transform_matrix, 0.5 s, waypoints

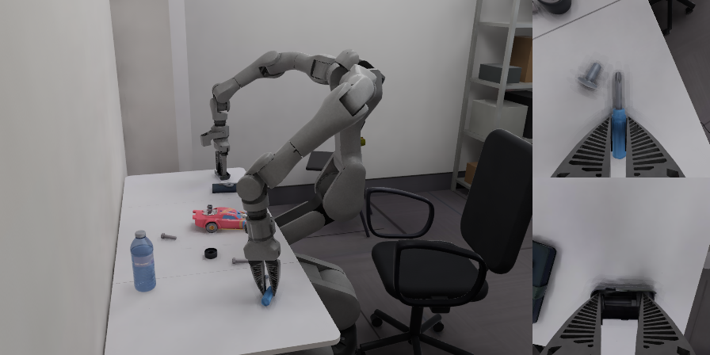R 474 -492 27, 0 0 -100, 32 -95 0, 63. L 350 549 21, -13 4 -99, -93 34 14, 22. Camera 485 1786 829, -10 -93 -34, -99 10 0
right matrix: 0.947 0.322 0.001 0.474 0.322 -0.947 -0.002 -0.492 0.000 0.002 -1.000 0.027; gripper: 0.063
left matrix: -0.346 -0.929 -0.132 0.350 -0.938 0.343 0.043 0.549 0.005 0.138 -0.990 0.021; gripper: 0.022

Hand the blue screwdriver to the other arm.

right matrix: 0.947 0.321 0.002 0.474 0.321 -0.947 -0.001 -0.492 0.001 0.002 -1.000 0.045
left matrix: -0.345 -0.930 -0.130 0.353 -0.939 0.342 0.043 0.549 0.005 0.137 -0.991 0.039; gripper: 0.014
